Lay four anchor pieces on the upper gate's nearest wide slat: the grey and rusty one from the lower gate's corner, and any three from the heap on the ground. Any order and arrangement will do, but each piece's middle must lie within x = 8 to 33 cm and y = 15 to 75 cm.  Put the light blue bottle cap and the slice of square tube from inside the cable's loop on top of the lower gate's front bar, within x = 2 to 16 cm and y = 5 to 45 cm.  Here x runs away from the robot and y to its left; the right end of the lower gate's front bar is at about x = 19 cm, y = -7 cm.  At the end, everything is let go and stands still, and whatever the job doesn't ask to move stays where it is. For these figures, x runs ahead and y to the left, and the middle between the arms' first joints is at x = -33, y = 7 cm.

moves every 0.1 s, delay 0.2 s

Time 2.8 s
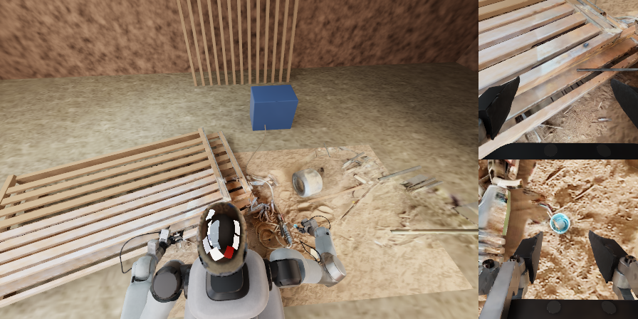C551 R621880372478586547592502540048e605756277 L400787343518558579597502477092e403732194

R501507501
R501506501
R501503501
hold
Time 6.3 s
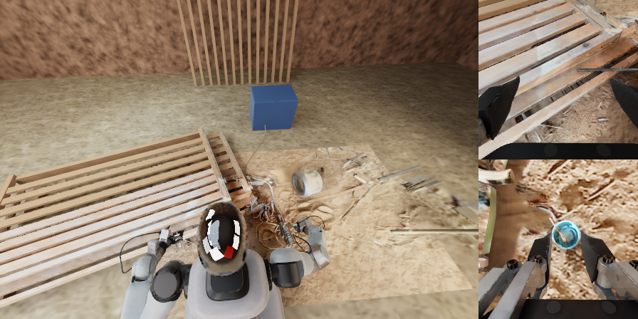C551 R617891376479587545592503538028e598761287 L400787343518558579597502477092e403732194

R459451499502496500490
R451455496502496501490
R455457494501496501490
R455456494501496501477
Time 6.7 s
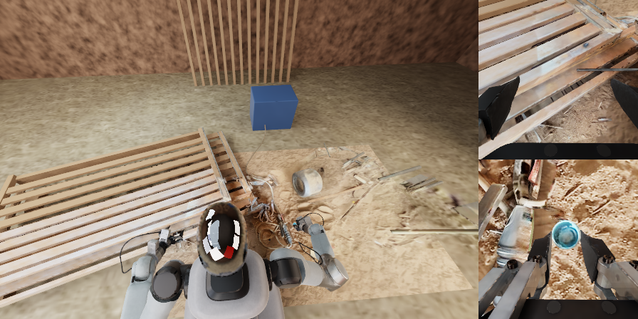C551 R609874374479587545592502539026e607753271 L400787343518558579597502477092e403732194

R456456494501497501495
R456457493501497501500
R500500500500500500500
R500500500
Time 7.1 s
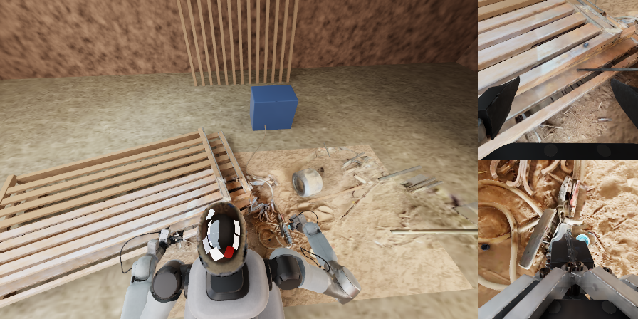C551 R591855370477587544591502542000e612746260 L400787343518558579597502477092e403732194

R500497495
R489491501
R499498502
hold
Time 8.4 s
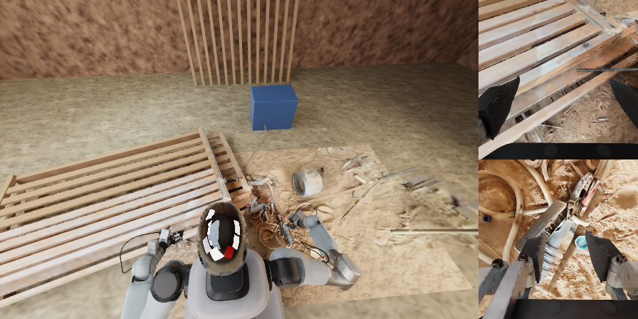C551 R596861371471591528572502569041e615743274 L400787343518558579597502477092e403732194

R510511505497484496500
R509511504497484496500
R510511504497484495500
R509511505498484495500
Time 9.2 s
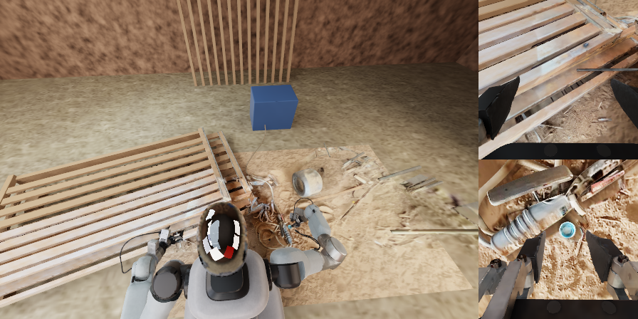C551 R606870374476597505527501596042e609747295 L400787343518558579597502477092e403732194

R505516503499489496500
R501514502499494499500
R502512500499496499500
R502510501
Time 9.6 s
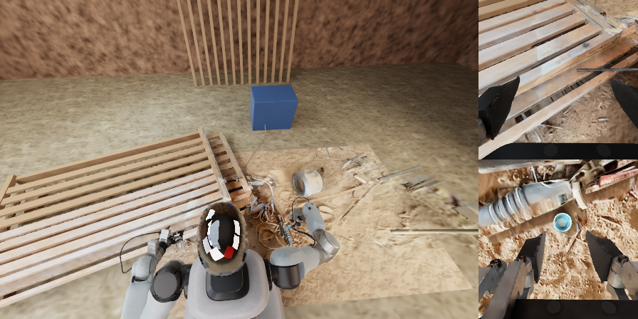C551 R608876375481598500510502599042e605749302 L400787343518558579597502477092e403732194

R500508501500498499500
R500507501500497499500
R500507502
R500507501500498500500
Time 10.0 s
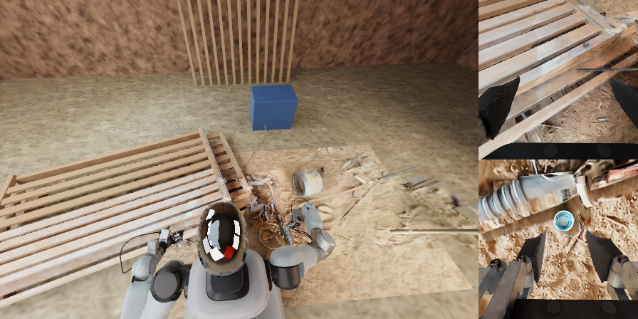C551 R609879375483599499507502600042e602751305 L400787343518558579597502477092e403732194

R501506500
R500503501
hold
hold
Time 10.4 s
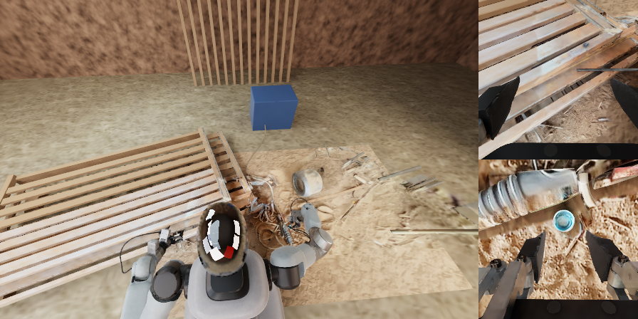C551 R609881375483599499505502600042e600752306 L400787343518558579597502477092e403732194

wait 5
R499509499
R498516499
R497514498
R500511498500501501500
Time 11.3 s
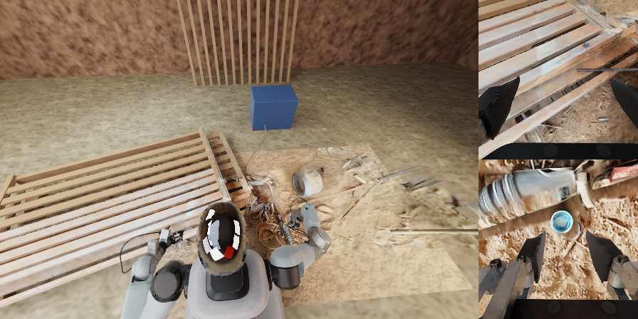C551 R609884375483599499504501600042e599753308 L400787343518558579597502477092e403732194

R501511499
R501511498
R500508499
R500505499500501500500
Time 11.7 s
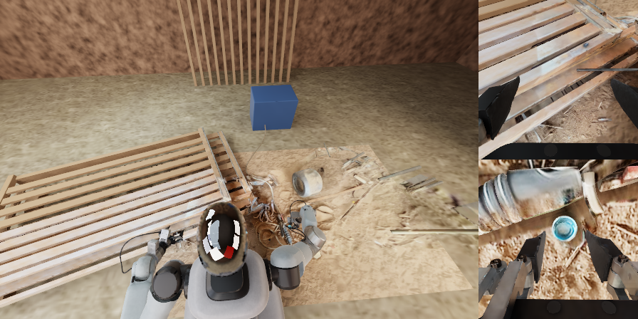C551 R608889375482598499505501600042e594756311 L400787343518558579597502477092e403732194

R500505499
R500506500
R499507500
R500505499
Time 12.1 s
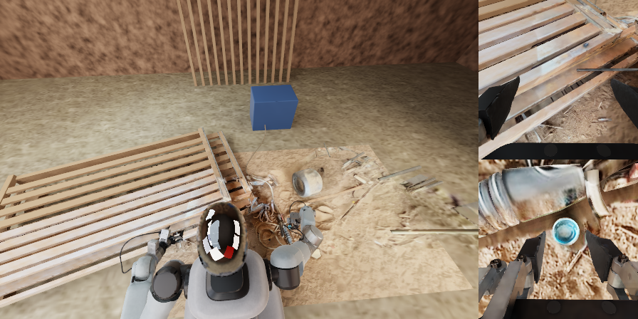C551 R607891375482598500505501600042e591757314 L400787343518558579597502477092e403732194

R501503499500501500460
R501501499500501500460
R500500499500500500469
R500500499500500500473
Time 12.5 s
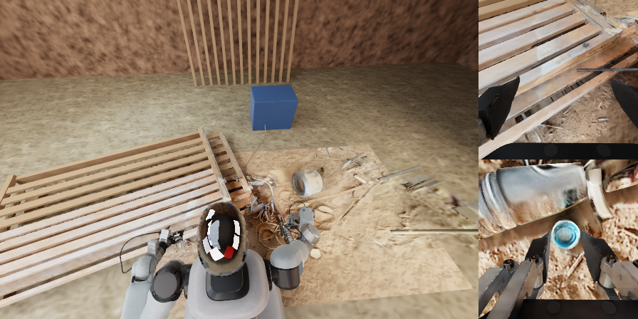C551 R607893375482598500506501600028e589757315 L400787343518558579597502477092e403732194

R502500499499500500473
R502500499499500500473
hold
hold
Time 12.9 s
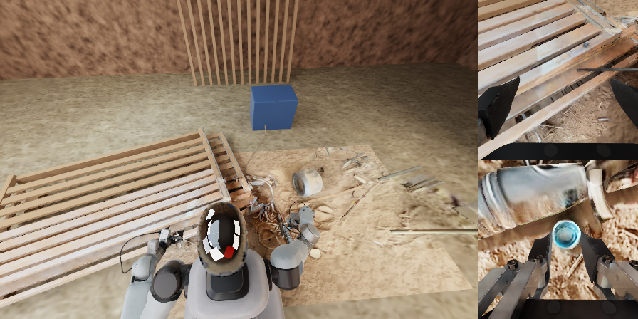C551 R607893375482598500505501600028e590757315 L400787343518558579597502477092e403732194

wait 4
R496480500500503500490
R496477500
R491463503502501501490
R472459504501509502490
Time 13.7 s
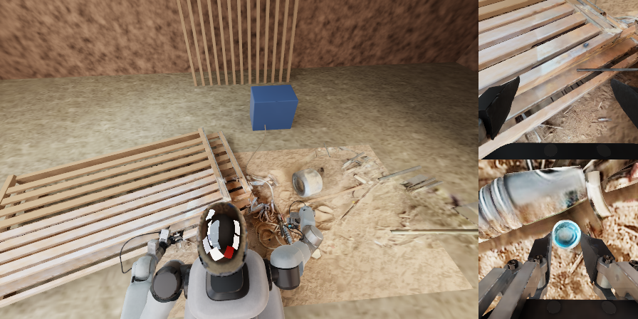C551 R608889374482598499509503600028e594756311 L400787343518558579597502477092e403732194

R464456505501515501490
R453460505502516502490
R453461505502517503490
R455461504502518502490
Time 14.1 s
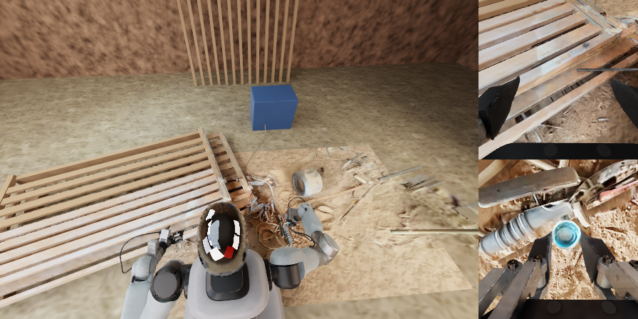C551 R596872375482598503530502595028e606750296 L400787343518558579597502477092e403732194

R455461505502517502490
R451464503502516502490
R450466503502515501490
R452474502502511501490
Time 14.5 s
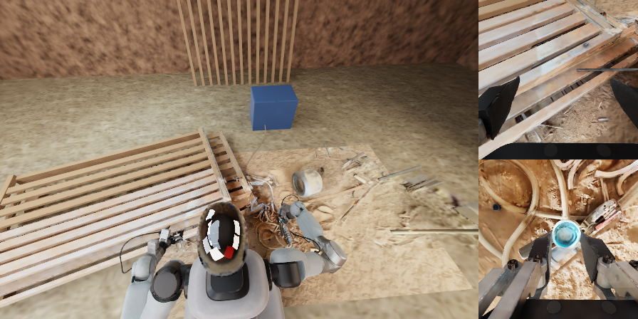C551 R579857376482598510555502583028e607752287 L400787343518558579597502477092e403732194

R458480502501509501490
R461484499499512500490e371594473
R471485498498514500490e394568483
R469487492498514501490e403549488
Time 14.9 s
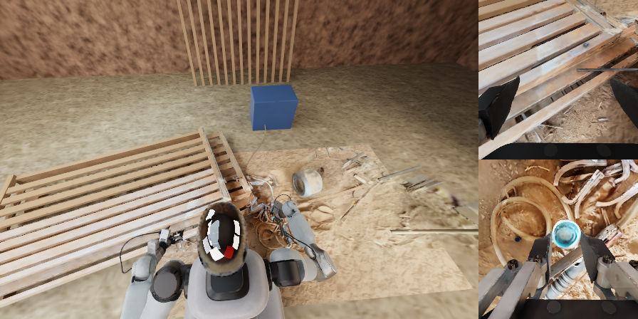C551 R563850378482597514560499580028e590767280 L400787343518558579597502477092e403732194

R462488493499512503490e420531490
R457489500503507505490
R480493502503504502490
R493497500
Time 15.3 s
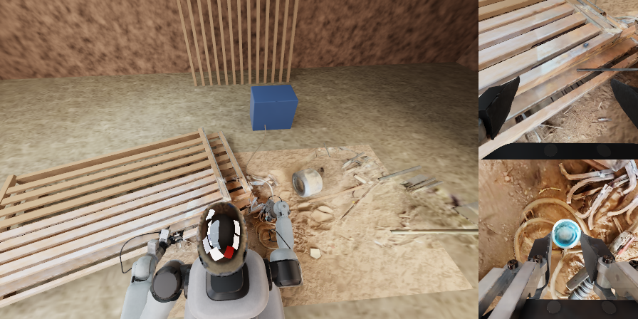C551 R550846376483597516570501571028e562782276 L400787343518558579597502477092e403732194

R502499500
hold
hold
R496500500505499505514
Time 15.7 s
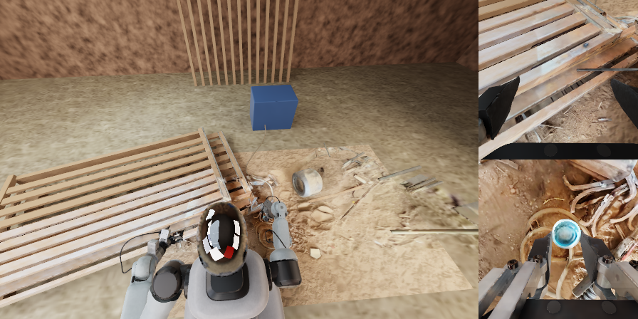C551 R548845376482597518571501570028e556783274 L400787343518558579597502477092e403732194

R490501501510497510500
R496502499506499506496
R497501499505500506491e512497486
R493499502508498508492e516496484
R498503497506497506500
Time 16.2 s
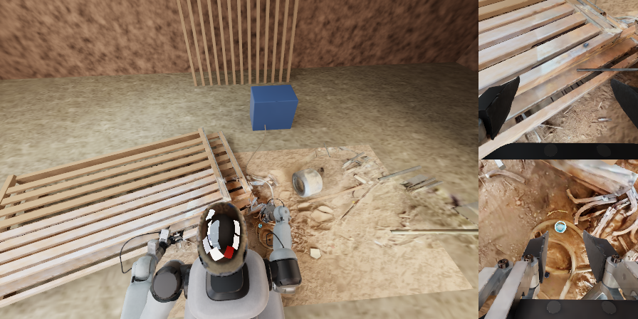C551 R544845377471592526570501572033e553784269 L400787343518558579597502477092e403732194

R496502499506498507500
R495502501507499508500e511496486
R495503499506499508500e517494485
R500504497503498503500
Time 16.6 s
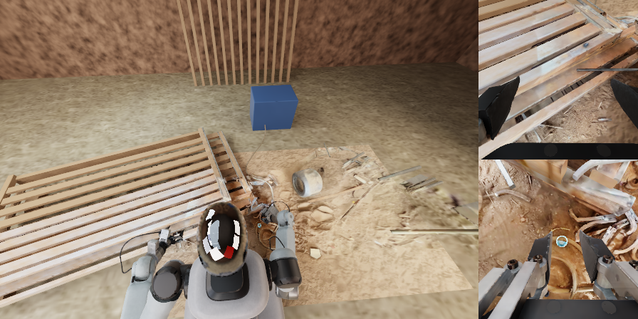C551 R540845378458583537567502574028e557782264 L400787343518558579597502477092e403732194

R500503498
Re506498498
Re506498499
R501502499
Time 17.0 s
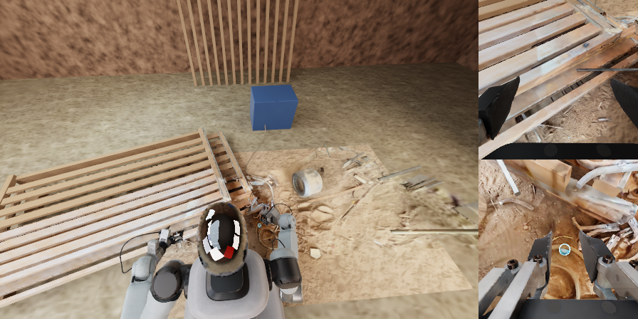C551 R540845378455580538566502575028e560781261 L400787343518558579597502477092e403732194

R500501500
hold
Re515496498
Re529491497
R502502498e534488497
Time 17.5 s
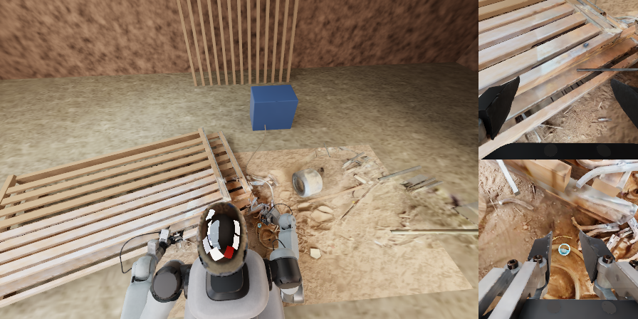C551 R540845378454580538566502575028e564780260 L400787343518558579597502477092e403732194

R501502498e534487499
R501502498e533486501
R502502498e533484502
R501503498e532483503
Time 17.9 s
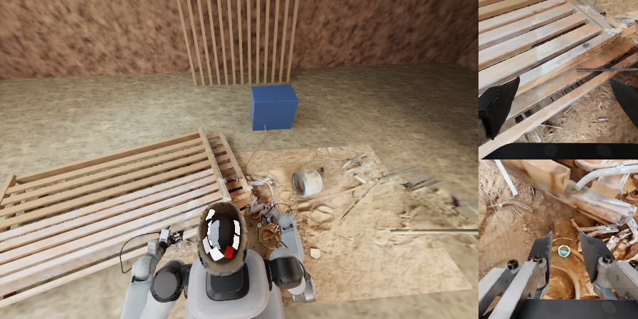C551 R540845378454580539566502575028e577775260 L400787343518558579597502477092e403732194

R502503498e531482505
R501502498e531481507
R502501498e530480509
Re528479510
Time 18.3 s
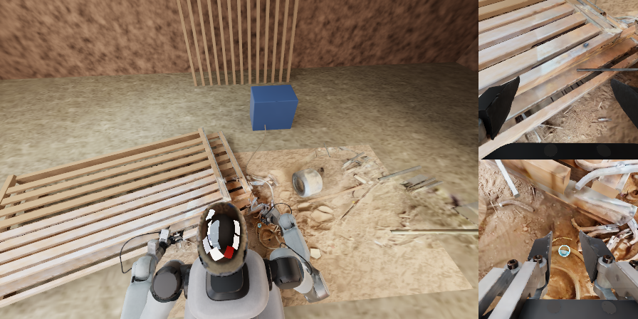C551 R540846378454580538566502575028e590768262 L400787343518558579597502477092e403732194

Re527479512
Re526478514
Re525477516
Re523477517
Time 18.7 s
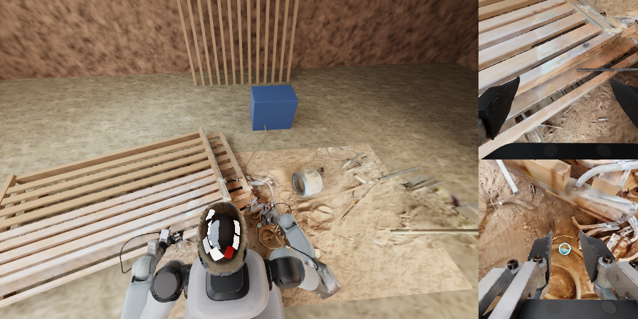C551 R540846377455581538567502574028e600761266 L400787343518558579597502477092e403732194

Re521476518
Re520476519
Re518475520
Re516475522
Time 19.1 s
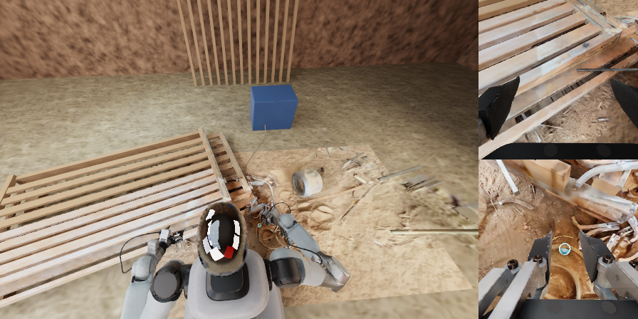C551 R540846377455581538567502575028e609751273 L400787343518558579597502477092e403732194

Re515475523
Re513475523
Re511475524
Re509474525
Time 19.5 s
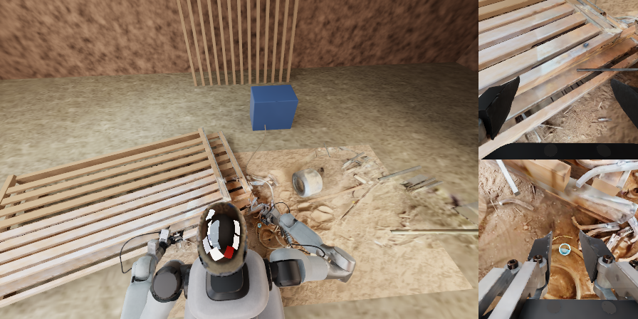C551 R540846377455581538567502575028e616740283 L400787343518558579597502477092e403732194

Re507474526
Re505475526
Re503475527
R502500501e501475528
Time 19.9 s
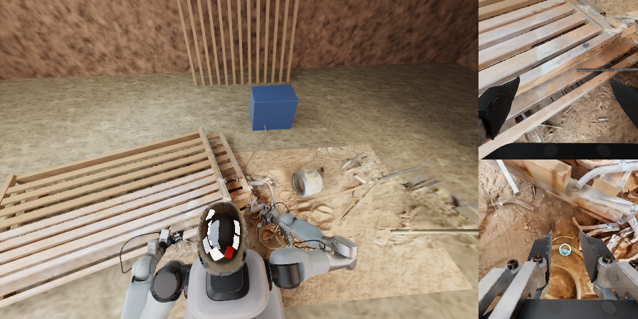C551 R540846377455581538566502575028e619730293 L400787343518558579597502477092e403732194

R502500502e499475528
R503500502e497476528
R503500501e496477527
Re493477528
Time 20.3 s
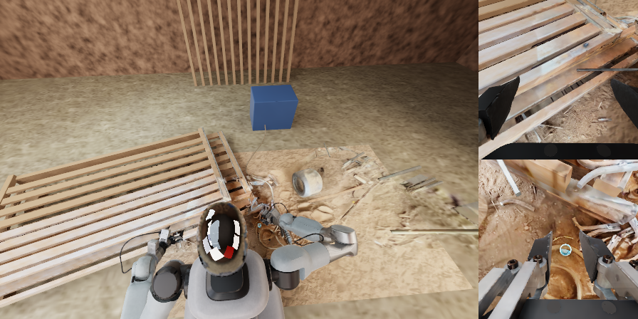C551 R540846377455581538566502575028e619720305 L400787343518558579597502477092e403732194

Re491478529
Re489479528
Re488480528
Re486480528
